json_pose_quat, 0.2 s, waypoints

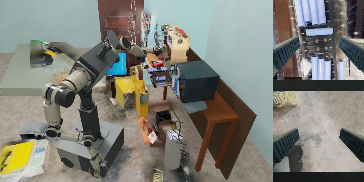R 403 -440 -237, 30 -2 -95, -2 -100 2, 76. L 621 628 89, 25 15 -96, 49 -87 -1, 74. Base. Head 52 58. Camera 946 -1167 1127, -30 77 -57, 93 36 0
{"right": {"position": [0.403, -0.440, -0.237], "rotation": [0.010, 0.988, -0.010, 0.153], "gripper": 0.076}, "left": {"position": [0.621, 0.628, 0.089], "rotation": [0.043, -0.957, -0.250, -0.141], "gripper": 0.074}, "base": [0.000, 0.000, 0.000], "head": [0.911, 1.014]}

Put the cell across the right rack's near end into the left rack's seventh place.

{"left": {"position": [0.583, 0.607, 0.094], "rotation": [0.028, -0.976, -0.193, -0.096], "gripper": 0.076}, "head": [0.910, 1.013]}
